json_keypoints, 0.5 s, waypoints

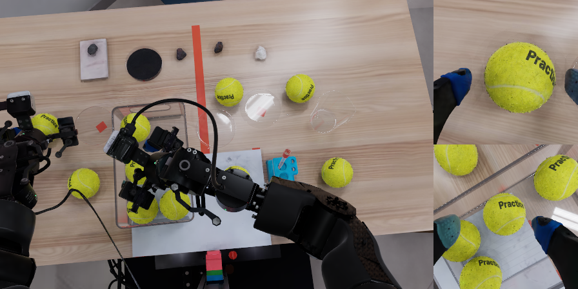R 260 131 113, 23 54 -81, 87 -49 -8, 73. L 378 350 37, 54 15 -83, 12 -99 -10, 92. Camera 128 -10 816, 22 -2 -97, -9 -100 0
{"right": {"points": [232.3, 65.7, 209.4, 220.2, 153.6, 116.3, 300.6, 107.7, 108.7]}, "left": {"points": [313.3, 332.3, 136.8, 384.1, 295.1, 31.3, 370.9, 405.5, 42.7]}}

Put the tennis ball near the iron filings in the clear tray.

{"right": {"points": [234.9, 64.1, 210.5, 224.9, 151.5, 116.6, 304.1, 103.5, 109.5]}, "left": {"points": [313.3, 332.5, 136.7, 384.0, 295.6, 31.1, 370.8, 405.7, 42.7]}}
